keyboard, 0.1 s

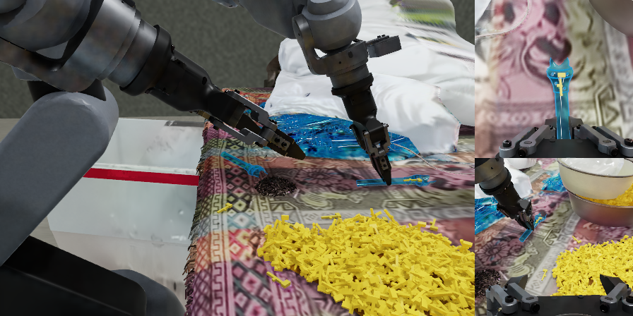R 50 149 421, 75 57 34, 43 -2 -90, 90. L 267 285 616, 40 91 -13, 0 -14 -99, 15. Camera 301, 0 37 93, 100 0 0

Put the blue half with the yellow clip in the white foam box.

L> r1 s1 x15
